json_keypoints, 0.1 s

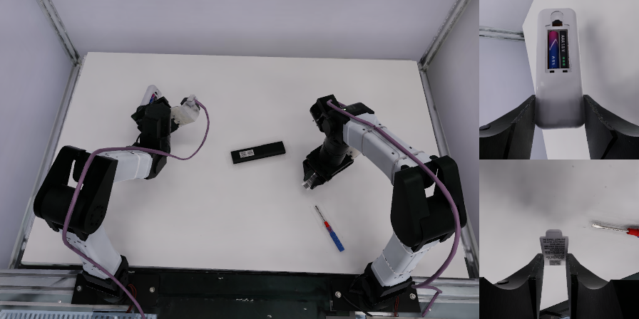R 270 -169 72, 2 2 -100, -80 -60 -2, 24. L 451 276 97, 91 18 -36, -24 -48 -84, 46. Camera -163 6 945, 49 1 -87, 2 -100 0
{"right": {"points": [267.5, -170.6, 191.5, 287.2, -155.5, 72.1, 252.1, -181.9, 71.0]}, "left": {"points": [341.0, 253.9, 140.5, 442.8, 259.8, 69.0, 458.5, 292.0, 125.0]}}

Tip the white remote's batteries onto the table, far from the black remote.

{"right": {"points": [267.4, -170.7, 191.5, 282.3, -159.1, 71.9, 256.9, -178.3, 71.1]}, "left": {"points": [363.6, 284.2, 170.4, 470.9, 310.9, 117.3, 476.6, 331.3, 163.2]}}
